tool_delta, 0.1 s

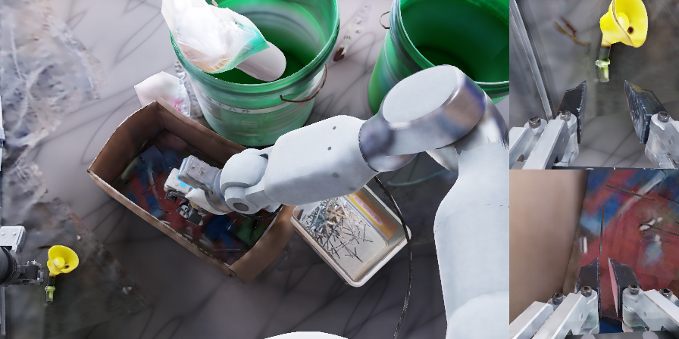R -154 1128 288, -49 87 6, 32 11 94, 10. L -421 1085 138, 0 100 0, 100 0 3, 33. Camera 1188, 0 95 32, 100 0 0

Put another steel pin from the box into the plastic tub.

R502500507500501500501 L500500500500500500499
